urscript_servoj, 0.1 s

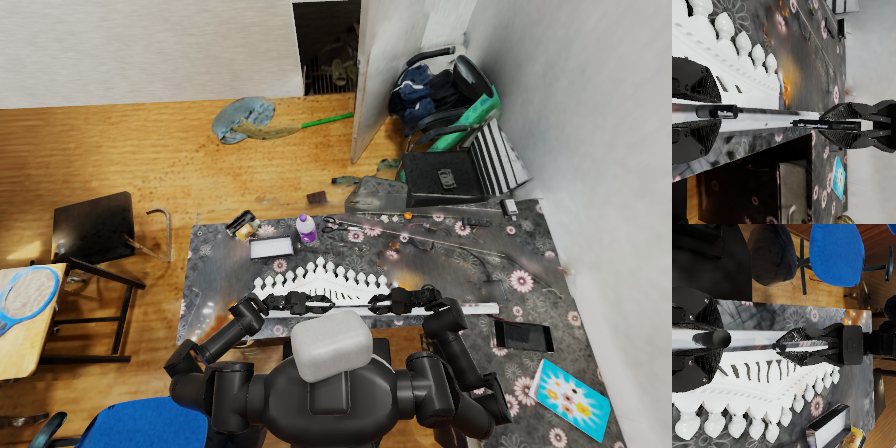R joints 24 -39 -4 -131 4 21 77, 260 -145 170, 2 74 -67, 100 -4 -1, 14. L joints -9 50 -49 -102 20 -4 -42, 279 10 100, 0 -91 -41, -100 0 1, 15. Camera 78 -25 1401, 39 0 -92, -3 -100 -1
servoj([0.4113, -0.6783, -0.0722, -2.2891, 0.0693, 0.3664, 1.3438]) # right
rq_move(215) # right
servoj([-0.1521, 0.8691, -0.8524, -1.7753, 0.3471, -0.0629, -0.7339]) # left
rq_move(214) # left

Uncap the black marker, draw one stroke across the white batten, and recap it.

servoj([0.2619, -0.6026, 0.0769, -2.3543, 0.0956, 0.5170, 1.3456]) # right
rq_move(255) # right
servoj([-0.1173, 0.9419, -0.7572, -1.7823, 0.3967, -0.0999, -0.8074]) # left
rq_move(255) # left
